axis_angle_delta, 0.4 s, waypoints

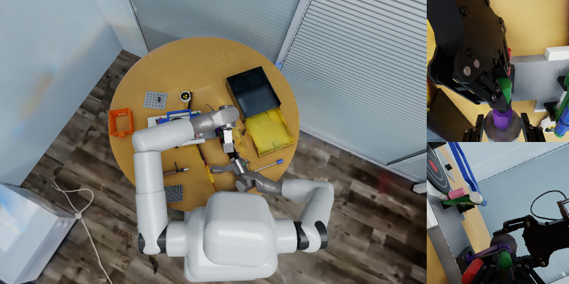R 448 -3 93, 90 41 12, 6 -39 92, 17. L 507 5 99, 30 10 -95, -12 99 7, 54. Camera 38 52 1227, 31 -1 -95, -2 -100 0

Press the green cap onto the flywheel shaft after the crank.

right position: 1.4 0.0 0.1; rotation: 0.42 -0.78 0.46 0.7; gripper: 0.0
left position: -1.4 -1.3 -0.3; rotation: -0.56 0.59 -0.58 3.0; gripper: 1.3
